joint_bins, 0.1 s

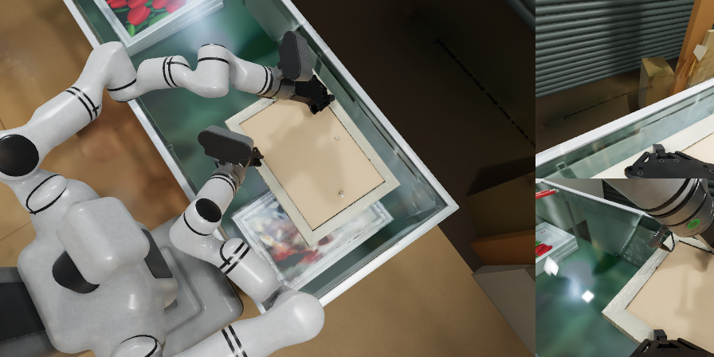R joints 80 94 -129 -109 -136 -81 247, 376 92 33, 53 41 -74, 62 -79 0, 0. L joints -59 -93 100 73 135 61 -194, 599 84 33, 69 -32 -65, -42 -91 0, 0. Camera 254 -167 919, 12 19 -97, 83 -55 0

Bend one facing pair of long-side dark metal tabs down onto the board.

128 127 129 130 129 130 125 0 130 127 129 131 130 129 126 0
